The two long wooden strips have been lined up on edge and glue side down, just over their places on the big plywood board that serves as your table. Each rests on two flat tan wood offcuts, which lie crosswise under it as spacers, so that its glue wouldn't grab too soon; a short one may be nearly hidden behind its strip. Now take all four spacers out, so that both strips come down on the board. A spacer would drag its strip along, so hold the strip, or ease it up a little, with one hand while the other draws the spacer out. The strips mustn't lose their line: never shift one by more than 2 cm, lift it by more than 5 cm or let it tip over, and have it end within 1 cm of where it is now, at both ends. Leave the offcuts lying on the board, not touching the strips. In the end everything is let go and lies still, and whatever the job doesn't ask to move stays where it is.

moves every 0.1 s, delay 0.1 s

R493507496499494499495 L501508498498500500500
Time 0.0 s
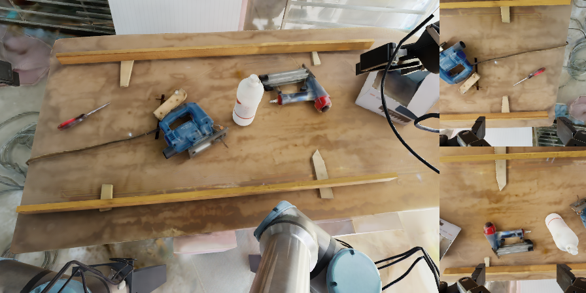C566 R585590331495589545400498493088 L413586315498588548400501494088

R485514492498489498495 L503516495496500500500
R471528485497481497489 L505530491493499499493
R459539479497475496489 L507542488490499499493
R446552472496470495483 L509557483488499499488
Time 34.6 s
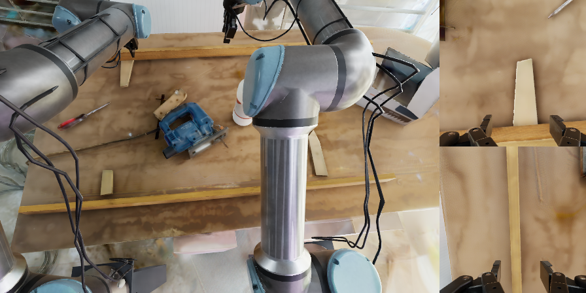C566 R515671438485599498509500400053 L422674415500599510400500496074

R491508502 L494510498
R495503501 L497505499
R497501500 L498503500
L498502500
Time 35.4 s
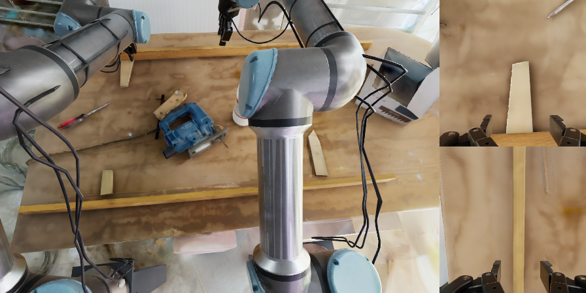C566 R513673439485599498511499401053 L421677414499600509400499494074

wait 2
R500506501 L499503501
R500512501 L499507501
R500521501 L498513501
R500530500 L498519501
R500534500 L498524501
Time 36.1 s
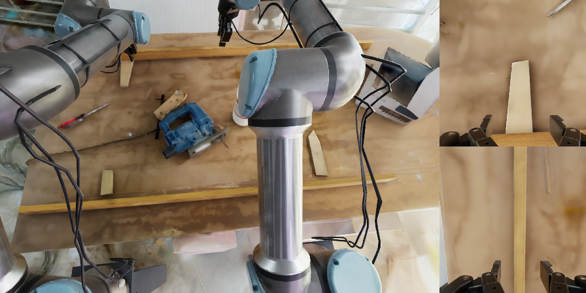C566 R513675439485599498511500401053 L421678415499600510400499494074

R500535499 L498528500
R500532499 L499528500
R500528499 L499527499
R500522499 L500524499
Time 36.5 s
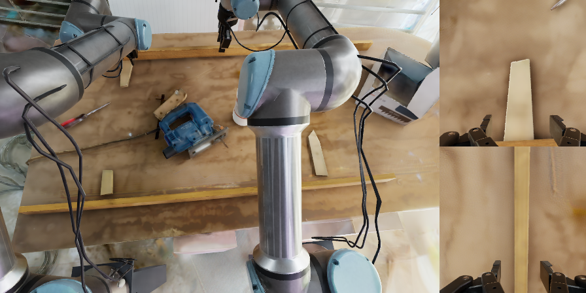C566 R513682439485599498511500401053 L420684415499600510400499494074

R500517500 L500521499
R500512500 L500517499
R500508500 L500513499
R500505499500500500460 L500510499
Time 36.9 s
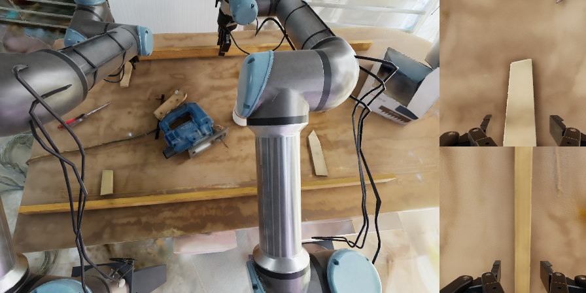C566 R513686439485599498511500401053 L420689415499600510400499494074

R500503499500500500460 L500507499
R500502499500500500460 L500505499
L500504499
R500497500500500500460 L500503499
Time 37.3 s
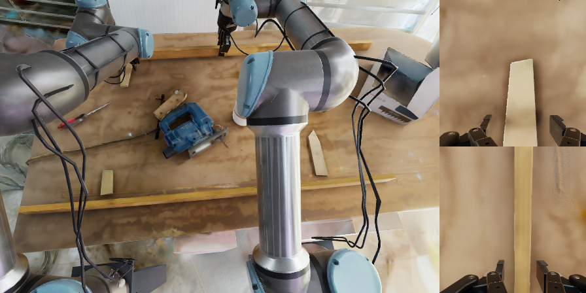C566 R513687439485599498511500401036 L420691415499600510400499494074

R500493500500500500472 L500502499
R500491500500500500481 L500501499500501499460
R500489500500500500481 L500500499500501499460
R500489501500500500481 L500499500500500500460
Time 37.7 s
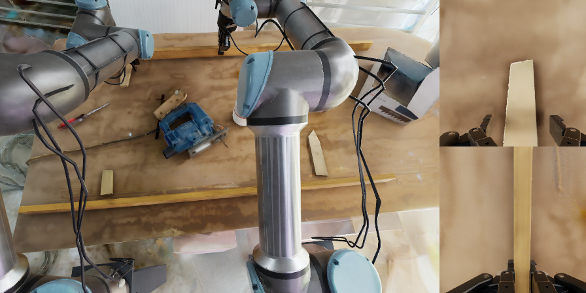C566 R513688439485599498511499401019 L420691415499600510400500494074

R500489502
R499490502 L500498500500500500460
R499492502 L500498500500500500460
R499493502 L501499500500500500460
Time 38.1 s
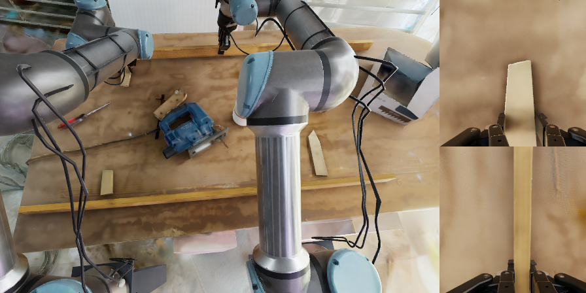C566 R513687439485599497511499401019 L420692415499600510400500494041

R500493502 L501499500500500500460
R500495501 L501499501500500500460
R500497501 L501499501
L500499501
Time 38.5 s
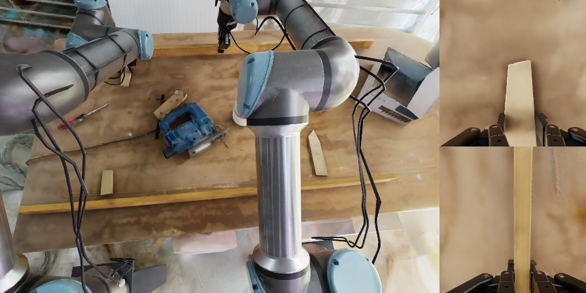C566 R513685439485599498511499401019 L420692415499600510400500494041

L500499501
L500499501
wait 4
L500498500
L500497500
L501497496
L501497492
L502497482
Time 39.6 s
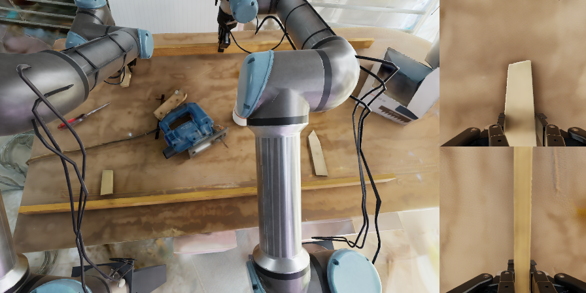C566 R513685439485599498511500401019 L420691415499600509400500494041

L503498472
L503498462
L504499454
L504499454
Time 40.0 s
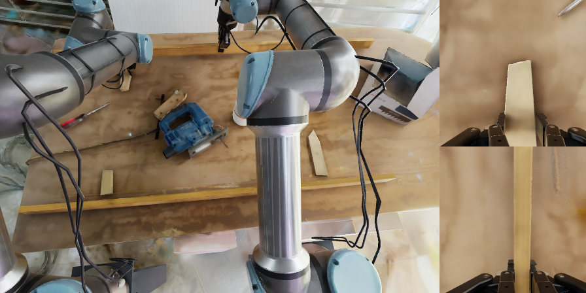C566 R513685439485599498511500401019 L421691408499600509400500494041

L504499455
L503499464
L502499472
L501499482
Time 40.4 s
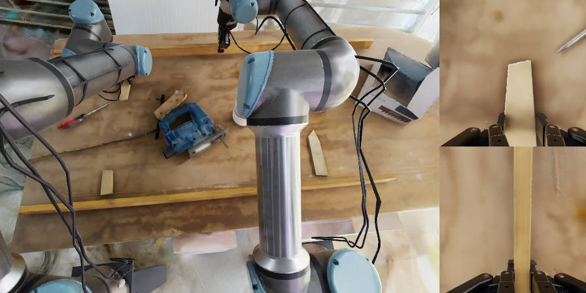C566 R513685439485599498511499401019 L421691398499600509400500494041

L501499489
L501499494
L500499497
hold
